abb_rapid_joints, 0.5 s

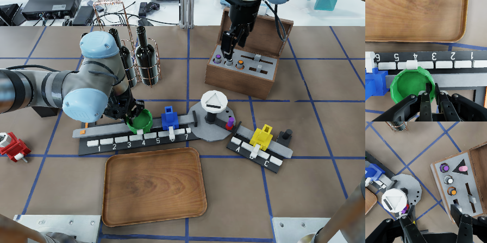R joints 100 -74 88 -105 -91 -42, 568 -147 229, -1 -1 -100, 78 -63 0, 72. L joints -96 -96 -129 -44 90 166, 412 196 71, 2 1 -100, -16 99 0, 12. Camera 4 6 702, 54 1 -84, 1 -100 -1
T_ROB_R: MoveAbsJ [99.5,-74.5,88.3,-105.2,-90.5,-41.6], vmax, fine, tool0;
T_ROB_R: g_MoveTo 72.5;
T_ROB_L: MoveAbsJ [-96.4,-95.9,-128.5,-44.4,90.3,165.7], vmax, fine, tool0;
T_ROB_L: g_MoveTo 12.4;

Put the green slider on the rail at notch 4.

T_ROB_R: MoveAbsJ [99.5,-74.4,88.1,-105.1,-90.6,-41.6], vmax, fine, tool0;
T_ROB_R: g_MoveTo 72.3;
T_ROB_L: MoveAbsJ [-96.7,-95.4,-128.0,-45.4,90.3,165.3], vmax, fine, tool0;
T_ROB_L: g_MoveTo 28.0;
